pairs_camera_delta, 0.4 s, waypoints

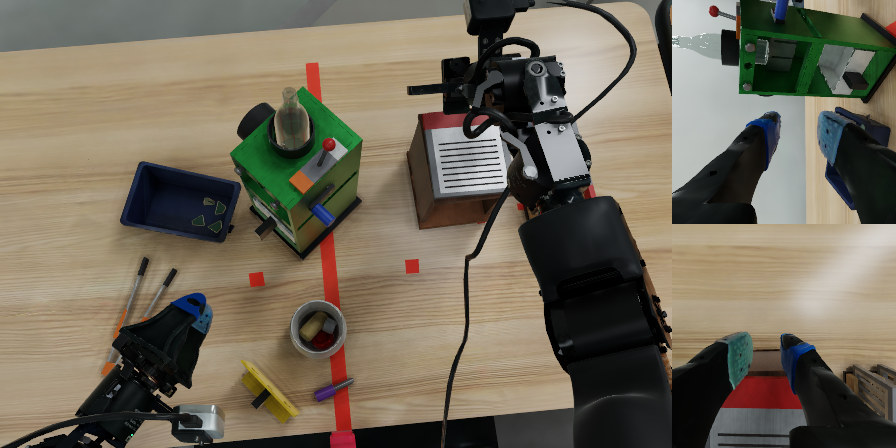R 159 -176 724, -6 -28 96, 99 -10 3, 17. L -143 86 623, 55 -73 41, 2 51 86, 25. Camera 813, 0 -26 -96

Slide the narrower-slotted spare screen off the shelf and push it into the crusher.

R: position x=+0 y=+3 z=+19 rotation rx=+0.2 ry=+0.3 rz=+0.0 grip=-1 | L: position x=+0 y=+0 z=+0 rotation rx=-0.1 ry=+0.0 rz=+0.0 grip=-1
